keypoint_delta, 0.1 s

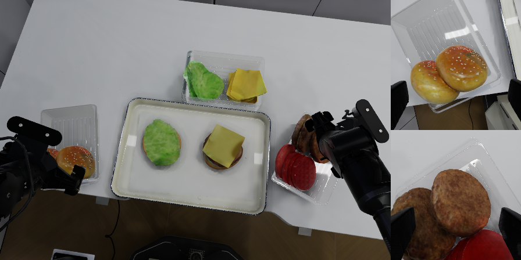R 296 662 182, 25 92 30, 47 15 -87, 83. L -283 602 125, -4 93 38, 93 17 -32, 99. Camera 755, 0 95 31, 100 0 0

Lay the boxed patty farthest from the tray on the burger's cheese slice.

R504496489508484521475513500 L500500500504501499496499502
